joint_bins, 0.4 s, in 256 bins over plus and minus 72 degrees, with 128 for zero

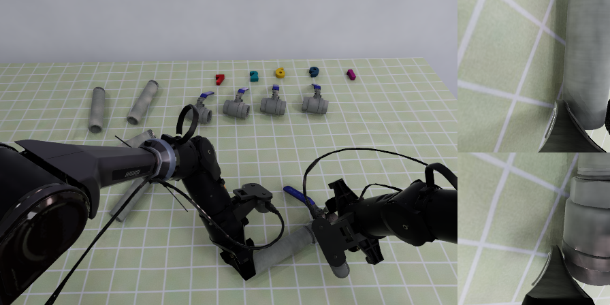R joints 26 93 -34 -4 13 -83, 271 -158 24, 40 15 -90, 82 38 43, 43. L joints -34 115 -68 -39 67 53, 194 20 26, -49 -36 -79, -73 -32 60, 33. Camera 32 38 551, 62 0 -78, -2 -100 -2

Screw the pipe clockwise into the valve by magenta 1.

128 128 128 128 128 128 78 103 110 138 168 97 82 60
